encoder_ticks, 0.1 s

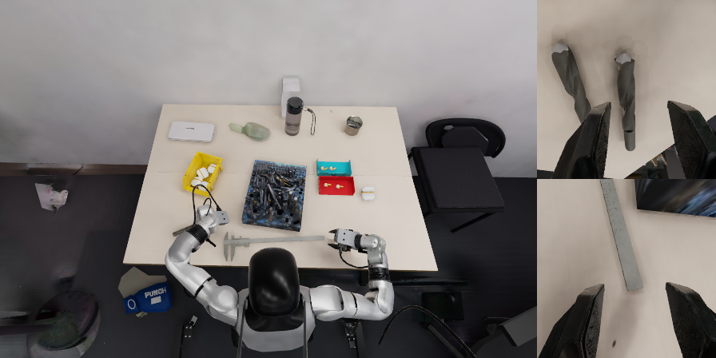R joints 1 -62 -13 4 22 -9 75, 223 -228 58, 31 71 -64, 95 -25 18, 42. L joints -90 66 -89 3 -10 59 -74, 278 251 45, -9 21 -97, -94 -33 1, 39. Camera -29 12 1076, 45 -2 -89, -6 -100 -1
2056,1339,1899,2091,2298,1945,2905,42,1028,2804,1038,2078,1934,2719,1208,39

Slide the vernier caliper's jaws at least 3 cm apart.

1911,1252,2065,1982,2223,2145,2888,34,1083,2860,1173,1906,1820,2701,1284,50
